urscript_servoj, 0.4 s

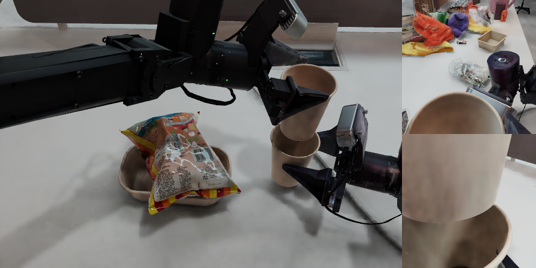R joints 0 114 39 63 -67 -13, 385 -145 86, 37 92 -10, 93 -37 -2, 68. L joints -39 114 95 0 39 15, 390 -136 239, 17 -95 -27, -98 -18 2, 78. Camera -51 -3 599, 68 2 -73, 3 -100 0
servoj([0.0079, 1.9913, 0.6746, 1.1067, -1.1733, -0.2237]) # right
rq_move(56) # right
servoj([-0.6771, 1.9983, 1.6533, -0.0080, 0.6806, 0.2589]) # left
rq_move(28) # left

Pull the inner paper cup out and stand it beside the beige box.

servoj([0.0063, 1.9931, 0.6729, 1.1010, -1.1706, -0.2251]) # right
rq_move(62) # right
servoj([-0.6798, 1.9879, 1.6520, -0.0067, 0.6749, 0.2588]) # left
rq_move(32) # left
